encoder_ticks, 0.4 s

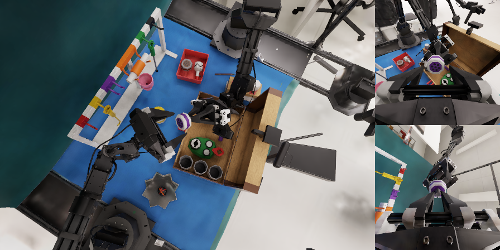R joints 22 23 28 44 -88 -165, -37 32 258, 45 79 42, -77 10 64, 15. L joints 15 -19 36 112 -47 -94, -16 75 283, -44 -81 -40, -88 48 -1, 65. Camera -118 201 891, 12 -22 -97, -87 -49 0
2294,2315,2364,2549,1044,175,15,2216,1831,2455,3321,1518,978,65

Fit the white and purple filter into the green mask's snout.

2294,2315,2364,2549,1044,175,0,2192,1859,2447,3303,1547,991,66
